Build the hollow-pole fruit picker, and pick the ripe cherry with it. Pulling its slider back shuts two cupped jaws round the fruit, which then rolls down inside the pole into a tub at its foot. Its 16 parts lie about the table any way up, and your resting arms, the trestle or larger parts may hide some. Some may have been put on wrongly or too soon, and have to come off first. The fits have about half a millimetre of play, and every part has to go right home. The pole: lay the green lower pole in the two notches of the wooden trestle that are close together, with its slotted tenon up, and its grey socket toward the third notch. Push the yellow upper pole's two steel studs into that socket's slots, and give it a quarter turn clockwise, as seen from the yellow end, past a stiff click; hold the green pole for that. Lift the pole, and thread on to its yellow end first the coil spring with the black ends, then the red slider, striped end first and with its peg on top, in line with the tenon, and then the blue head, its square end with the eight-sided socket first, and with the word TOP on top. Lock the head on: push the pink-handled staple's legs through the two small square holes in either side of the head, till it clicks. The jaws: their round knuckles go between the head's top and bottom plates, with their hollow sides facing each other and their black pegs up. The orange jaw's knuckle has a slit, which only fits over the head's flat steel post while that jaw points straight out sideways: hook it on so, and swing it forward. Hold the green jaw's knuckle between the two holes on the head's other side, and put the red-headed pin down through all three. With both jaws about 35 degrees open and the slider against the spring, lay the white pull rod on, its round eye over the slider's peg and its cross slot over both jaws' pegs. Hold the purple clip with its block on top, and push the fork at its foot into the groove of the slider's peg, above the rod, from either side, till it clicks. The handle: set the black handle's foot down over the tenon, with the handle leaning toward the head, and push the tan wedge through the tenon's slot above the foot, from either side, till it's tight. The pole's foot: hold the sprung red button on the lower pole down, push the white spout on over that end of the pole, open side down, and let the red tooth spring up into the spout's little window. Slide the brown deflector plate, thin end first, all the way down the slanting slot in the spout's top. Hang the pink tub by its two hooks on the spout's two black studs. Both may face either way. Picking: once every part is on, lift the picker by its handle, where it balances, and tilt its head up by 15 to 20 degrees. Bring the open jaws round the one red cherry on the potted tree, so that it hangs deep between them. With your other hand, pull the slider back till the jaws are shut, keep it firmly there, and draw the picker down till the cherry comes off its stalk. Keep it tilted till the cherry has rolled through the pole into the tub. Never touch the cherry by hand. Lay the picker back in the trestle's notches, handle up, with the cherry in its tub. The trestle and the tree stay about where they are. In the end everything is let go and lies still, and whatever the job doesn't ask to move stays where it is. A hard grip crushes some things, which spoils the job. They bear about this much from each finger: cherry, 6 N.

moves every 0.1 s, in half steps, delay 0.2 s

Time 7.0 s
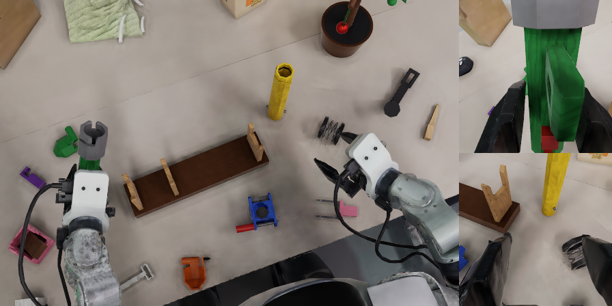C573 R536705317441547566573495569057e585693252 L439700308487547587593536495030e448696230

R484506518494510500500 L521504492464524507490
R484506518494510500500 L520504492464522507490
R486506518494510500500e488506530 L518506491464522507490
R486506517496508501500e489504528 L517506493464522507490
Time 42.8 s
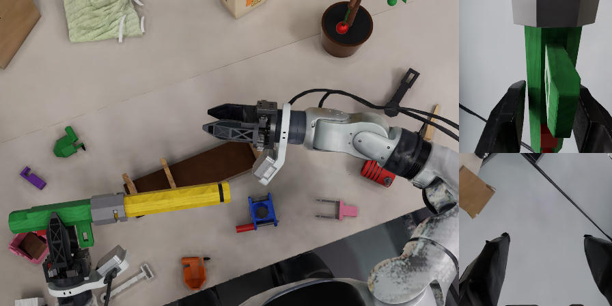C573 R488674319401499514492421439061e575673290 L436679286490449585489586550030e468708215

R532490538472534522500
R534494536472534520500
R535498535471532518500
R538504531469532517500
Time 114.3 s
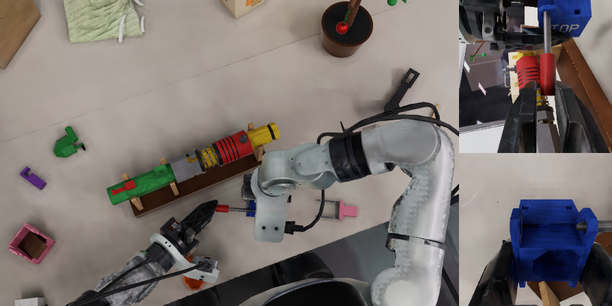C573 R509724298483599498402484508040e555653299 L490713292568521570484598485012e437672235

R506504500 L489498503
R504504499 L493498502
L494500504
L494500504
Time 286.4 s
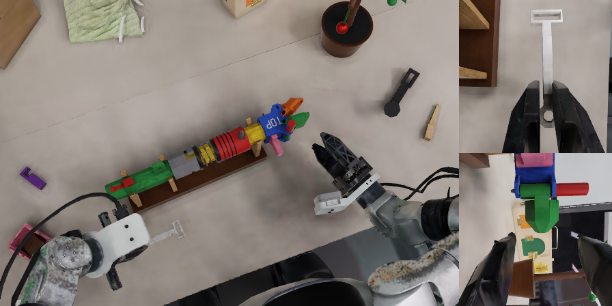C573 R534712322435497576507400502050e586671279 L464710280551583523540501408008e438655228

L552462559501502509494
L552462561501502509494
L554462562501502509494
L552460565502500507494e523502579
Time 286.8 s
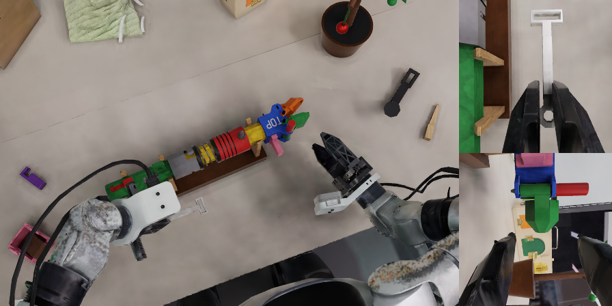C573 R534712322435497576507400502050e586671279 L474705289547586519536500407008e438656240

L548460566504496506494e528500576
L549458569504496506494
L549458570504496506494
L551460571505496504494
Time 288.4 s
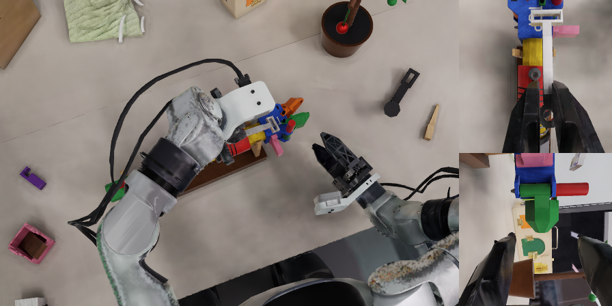C573 R534712322435497576507400502050e586671279 L502697321538591516541499409008e467653275

L516480522506502502494
L514482521506500500494
L510482516506500500494
L506482513506502500494
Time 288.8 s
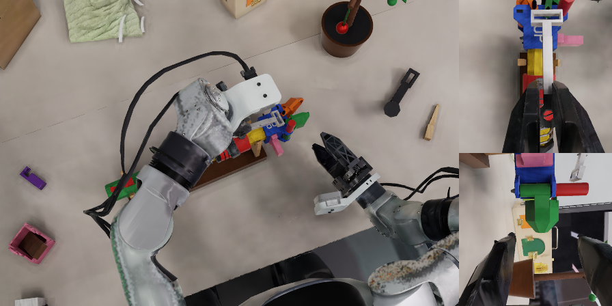C573 R534712322435497576507400502050e586671279 L505697323538591515541498409008e471653276

L506482508506504502494
L506484508508504502494
L506482506508502501494
L506484506506504500494
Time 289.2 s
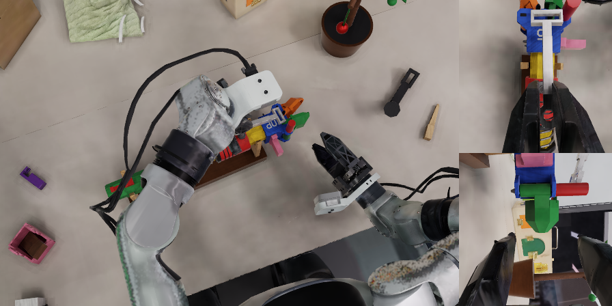C573 R534712322435497576507400502050e586671279 L505697324538591515541498409008e472653276

L507486504
L503490503
hold
hold
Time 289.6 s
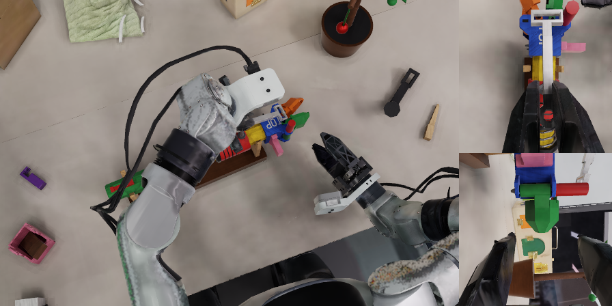C573 R534712322435497576507400502050e586671279 L506695325538591517540500408008e472652276

hold
hold
L496512499498500506494
L494522500497502510494
L490528499494502511494
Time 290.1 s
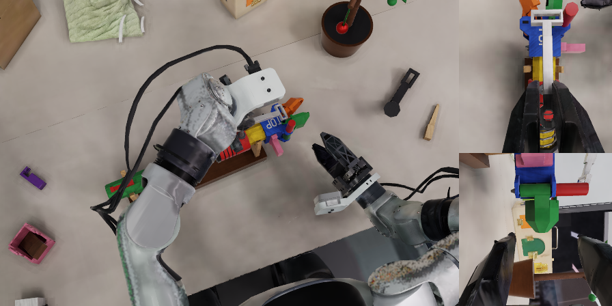C573 R534712322435497576507400502050e586671279 L506695324538591517540501408008e473653276

L494528500496502507494
L496526501
L500520500
L504512501
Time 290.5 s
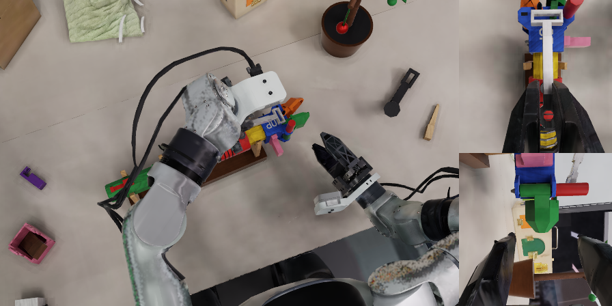C573 R534712322435497576507400502050e586671279 L505699324534593515538501407008e474654277

L508508502
L509508505
L509506505
L503504505
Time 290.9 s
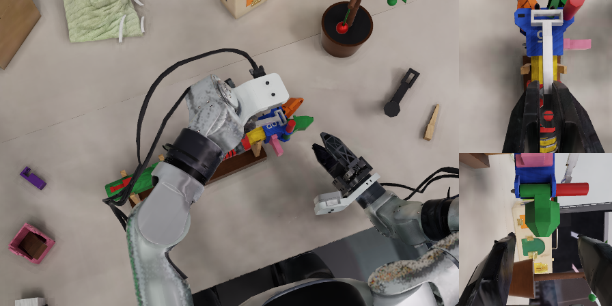C573 R534712322435497576507400502050e586671279 L507700325534593514538501407008e475655277

hold
hold
hold
hold
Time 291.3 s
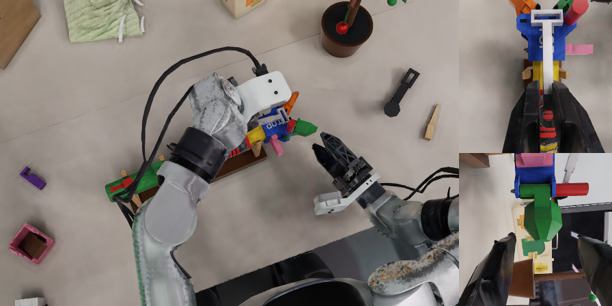C573 R534712322435497576507400502050e586671279 L507700325534593515538501408008e477655277

L498496499501500498494
L498488499502500494494
L504490499507500483494
L511496499511500472494
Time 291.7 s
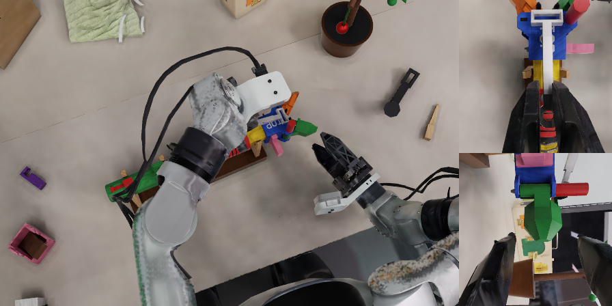C573 R534712322435497576507400502050e586671279 L506700325534593515538501408008e475655277

L518504497512502464494
L522504497515504461494
L521496499511504472494
L520492498507504485494
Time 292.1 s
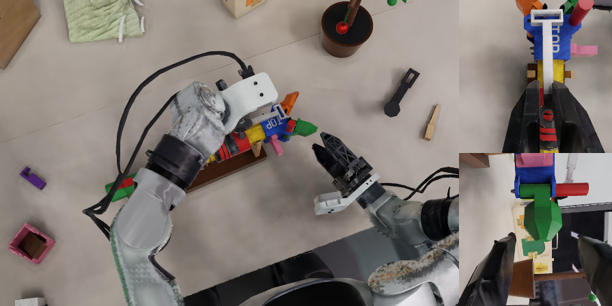C573 R534712322435497576507400502050e586671279 L506701326548585522540501408008e468658276

L517490499502504494494
L511494497
L509494497
L507496498
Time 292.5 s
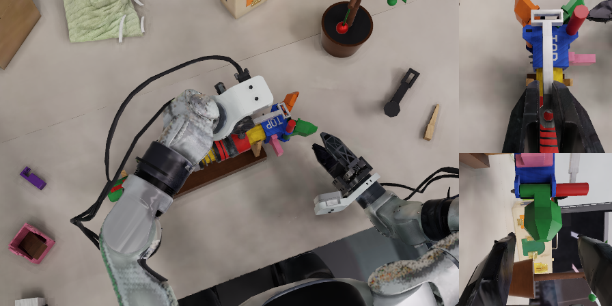C573 R534712322435497576507400502050e586671279 L507700326552582524539502408008e465660275

L507496498
L503498499
hold
hold
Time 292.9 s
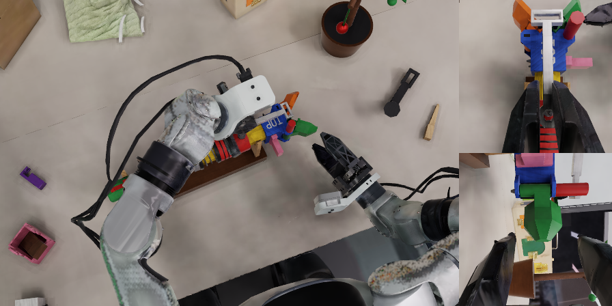C573 R534712322435497576507400502050e586671279 L508700326554581524539501408008e465660275

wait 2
L501502498
L503502499502500501494
L503504499
L501506498
L500506500
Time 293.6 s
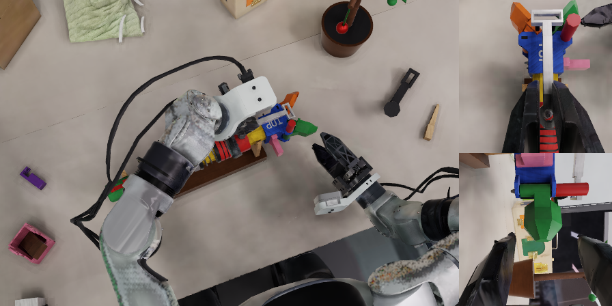C573 R534712322435497576507400502050e586671279 L508700326554581524538502408008e465660275

L500506500
L500506500
L500508500
L500508500
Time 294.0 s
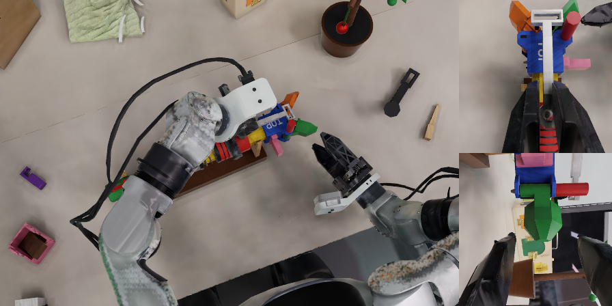C573 R534712322435497576507400502050e586671279 L508700325554581524539502408008e464661275

L500506500
L500510500
L500516500
L499514502
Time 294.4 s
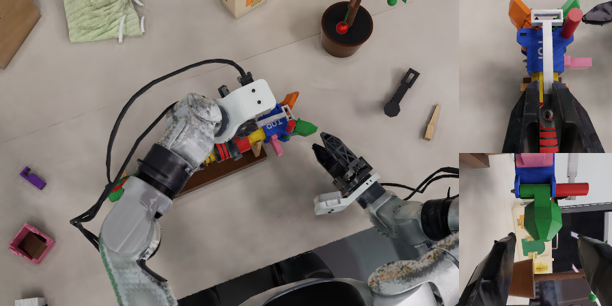C573 R534712322435497576507400502050e586671279 L508702325554581524539501408008e464661275

L499514502
L500516500
L500516500
L500510500
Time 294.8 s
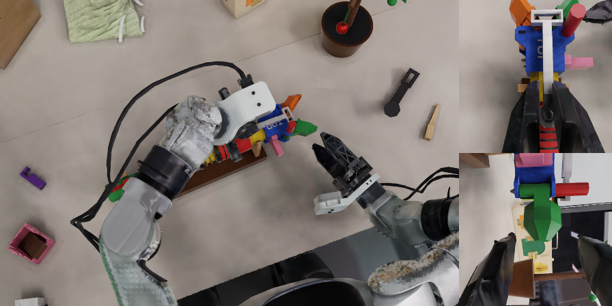C573 R534712322435497576507400502050e586671279 L508704325555580524539501408008e464663274

L499506502
L499504502
L499504502
L500504500
hold
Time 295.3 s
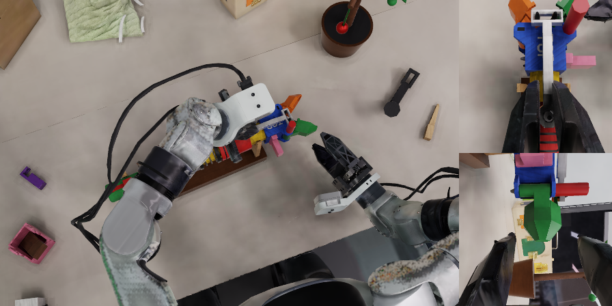C573 R534712322435497576507400502050e586671279 L509705325555580524538501408008e464663274

hold
hold
L500502500500500500514
L500502500500500500514
L500502500500500500511
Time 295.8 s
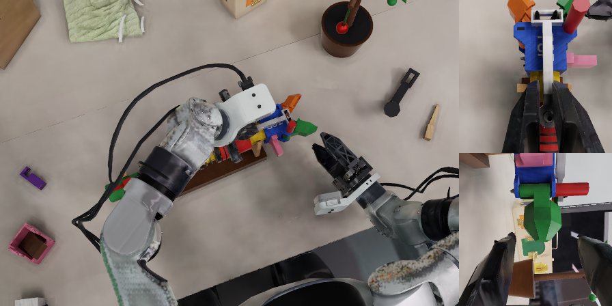C573 R534712322435497576507400502050e586671279 L508705325554581524538502408010e464663275

hold
hold
hold
hold
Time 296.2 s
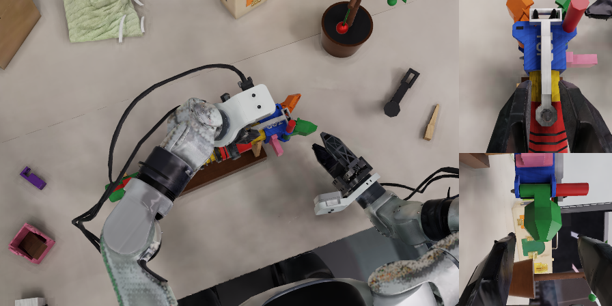C573 R534712322435497576507400502050e586671279 L508705325554581524538502408021e463662274

L478466491
L458434480
L471444480
L499472485
L506492494
L505494497
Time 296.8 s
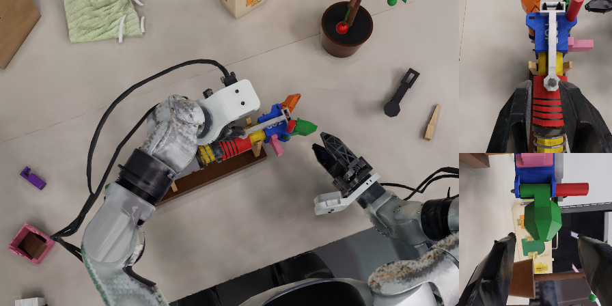C573 R534712322435497576507400502050e586671279 L502698324553581525539503408021e459659272

L504494499
L503494499
L502496501
hold
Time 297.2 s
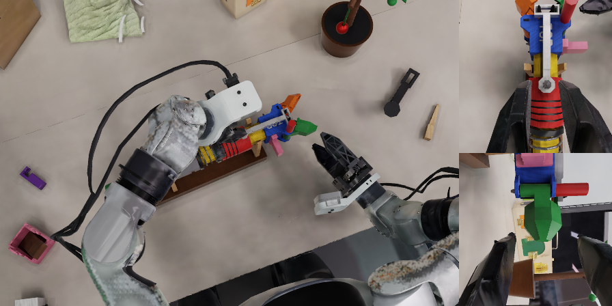C573 R534712322435497576507400502050e586671279 L503697323554581524539502408021e460659272

hold
hold
R510496501497510510492 L473486498504486501515
R521490500494518519492 L447472495506472502515
R522488503493520521495 L450472492506474502509
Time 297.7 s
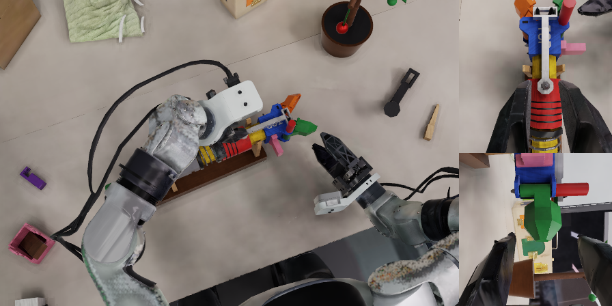C573 R534711322436496577508400502047e586671278 L502697323553581526540503409027e458658271

R523488506492522525500 L449474490504472501500
R527492509491524529500 L439472493506466500500
R521496507493520523500 L449480494504472499500
R518498508494520525500 L452492491503472499500
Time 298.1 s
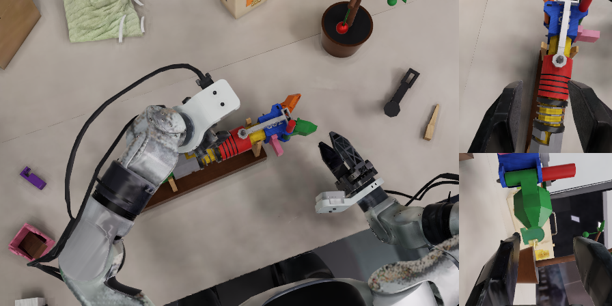C573 R539710323447492585522403505043e587672277 L490691323545580540558507419036e452656266

R524502510493524527500 L442498490504464499500
R530506510491528533500 L428502487504456499500
R532506512491530535500 L433508485505456497500
R529506514493530535500e502530482 L437512486505456497500
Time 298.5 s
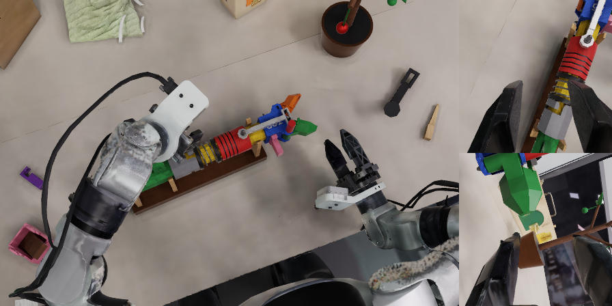C573 R542710324461488591539408505043e587675276 L479689321535578551574509434036e446657260

R529508514493532535500e501532477 L438516484505456497500
R531506514495532536500 L438516484505456497500
R528500517495530536500 L436518483506456496500
R529506516493530535500 L437518486506456496500e485534468
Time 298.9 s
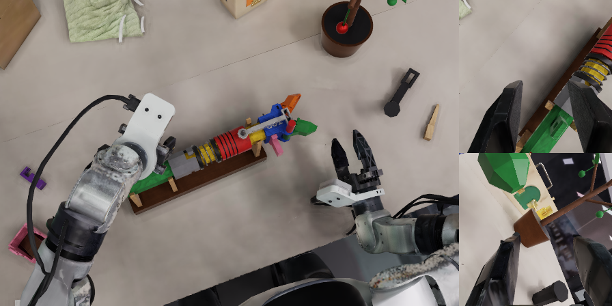C573 R547712325480487597558418501043e586680273 L467692319520577561590510457036e442662254

R529510514493530535500 L439518488508454496500e487534468
R530512512492530537500e496532473 L437516488508454496500
R532512510493530535500e497532470 L435514487508454496500
R531508514495530536500 L435516487508454496500
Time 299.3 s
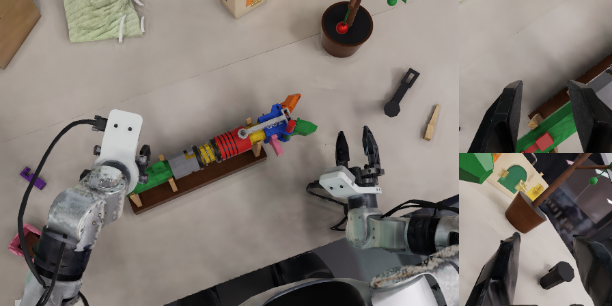C573 R552714327500490600573432493043e585684272 L455697316504575566598509484036e439667248

R527502519496530537500 L435518487508454496500
R529510514494530538500 L433518485507454498500
R530512510492530537500 L431518486507454498500e500532481
R530514510493530535500e488528477 L432518484507454498500e503538484
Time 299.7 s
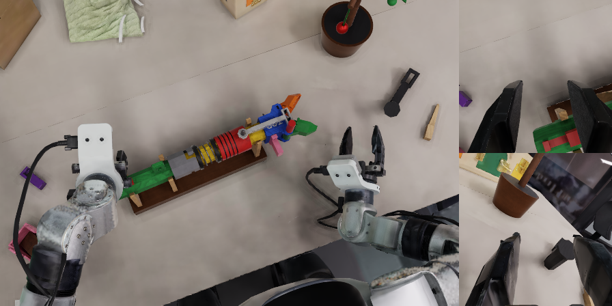C573 R557716330519496598584449482043e584689268 L443700314486572567599508512036e438671242

R528514511493530535500e487530475 L427516485507452498500
R529512514493530535500 L423512485506450500500
R530508516495530536500 L425518484507450498500
R527516513492530537500 L428528481505450497500
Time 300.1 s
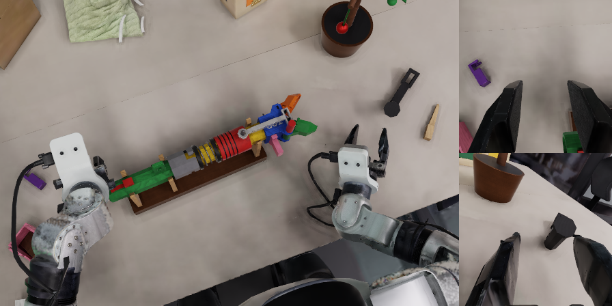C573 R561718331536506593588466468043e582693265 L432704311469571563592505539036e438676240

R525518512492528537500 L427532478505450497500e513540500
R523518514494528538500e480522491 L427542478503452499500e517546506
R521518513495526536500e478524491 L430546477500454500500
R518512510496520524500 L444532480499466504500
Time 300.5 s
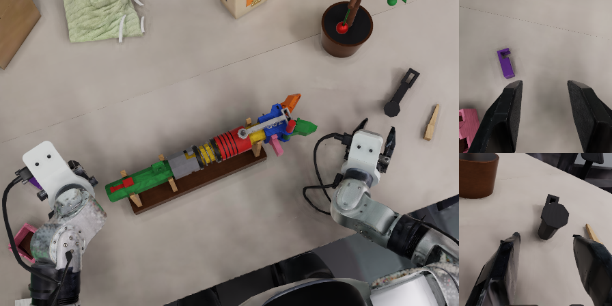C573 R566722333549521585587483454043e580696265 L421710309455571555578500563036e440681240

R516510509497514516500 L463536484499476504500
R506512508499508515500 L475540486497482501500
R501510509499508515500 L481542488496486501500
R501508509500506513500 L483536486495488503500
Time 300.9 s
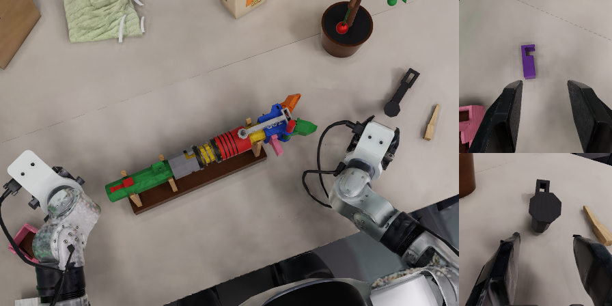C573 R569725334554529579584492446043e577698264 L414716307446571546565500576036e442686241

R502506507501506511500 L487532487495492503500
R501504504501504509500 L489526490497494503500
R500502506501504509500 L490524491497494501500
R498502506499504508500 L492524491496494501500
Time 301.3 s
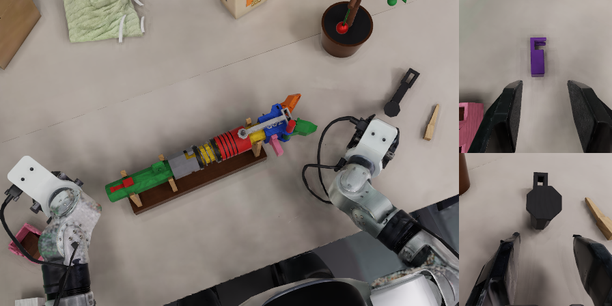C573 R569726335555532577582496443043e576699265 L412721306444572542561500580036e443688242

R498504506499504508500e489510496 L493524489495494503500
R499504504500504506500e489510494 L493522489495496503500
L494512494
R501494504 L496510492
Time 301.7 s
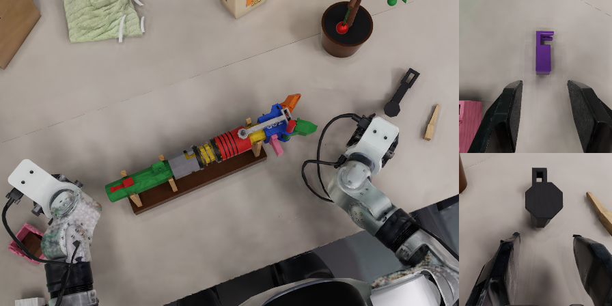C573 R569728336555536575580500441043e575700265 L411724306443572540558500582036e444689242

R497496503 L498508493
R497496503 L499506496
R497496503 L499506496
R497496501 L499506496
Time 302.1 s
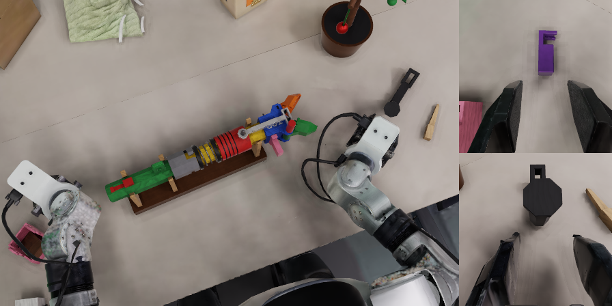C573 R570728336556536575580500440043e574701264 L411724305443572539557501582036e444689242

L499504496
L499502496
hold
hold
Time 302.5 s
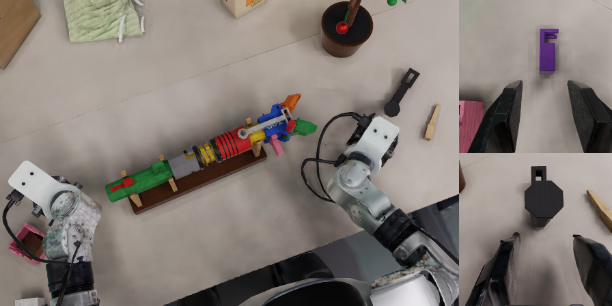C573 R570728336556535575580500440043e574701264 L411725305443573538557502582036e444689242

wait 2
R503500505 L497502503
R507502511499498502500 L494504504
R510504514 L492506506502500501500
R513506513 L495506509
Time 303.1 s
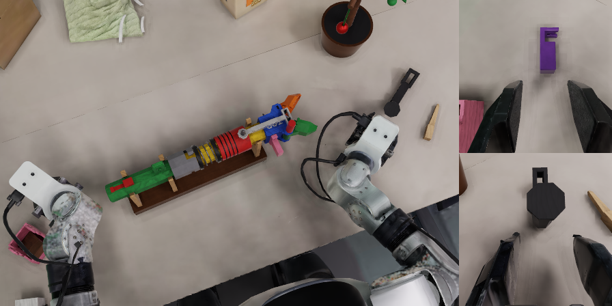C573 R569727337555535576581501441043e574700265 L410725305442572538558503582036e444689242

R513506513 L495506509
R513506513499500502500 L495508509502500501500
R513508513 L495508509
R511506510 L498506508
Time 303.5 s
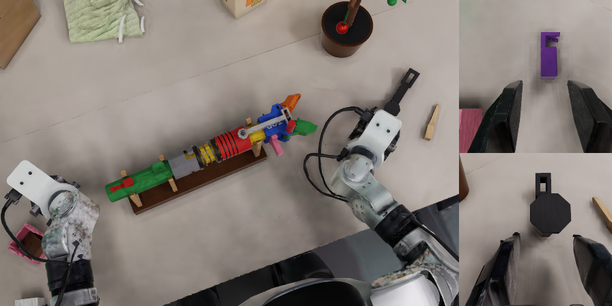C573 R571727339554534577581501442043e574700266 L409726306442571539558502582036e445689243

R511506510 L496506507
R513508511 L495510509
R515508511 L492512510
R515510513 L491514508
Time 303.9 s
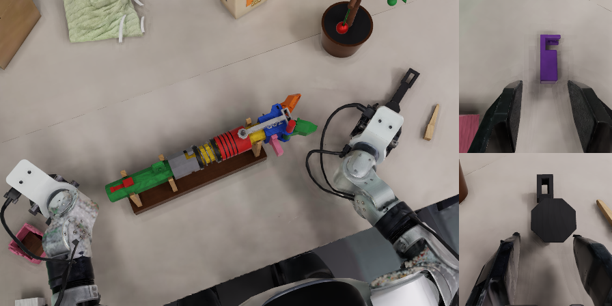C573 R572728342554534577582501442043e574700267 L408727307442571540558502582036e445689245

R513510513 L491514508
R513510511 L491514508
R513510511 L491514508
R513510513 L491516508
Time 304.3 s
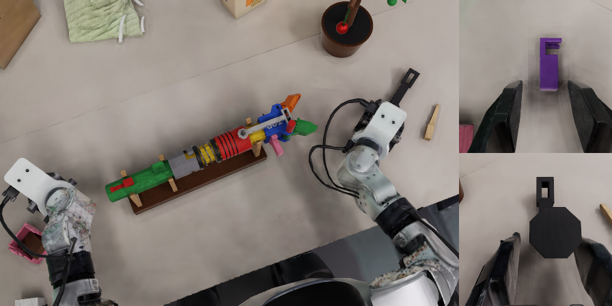C573 R574729344554534577582501442043e573700268 L406729308442571540558502582036e446688247

R510510509 L494512506
R507508504 L497506503
R504506499
R503504499 L504502506
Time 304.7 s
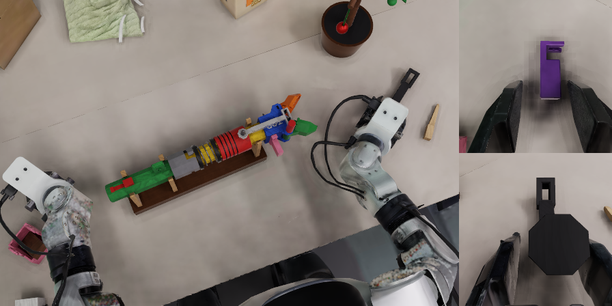C573 R575730346554534577582501442043e572700269 L405731308442571539557502582036e446688249

R503502499 L504502506
L503500503
hold
hold
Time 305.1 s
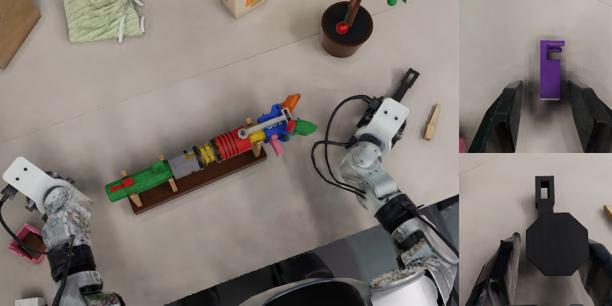C573 R575730345554535576581501442043e572700269 L405732309442571539558502582036e447688249

R502500501499500502460 L502500501500502500465
R502500501500500500460 L502500501500502500465
R502500501500500500473 L502500501500502500479
R500500500500500500480 L498500499500500500486
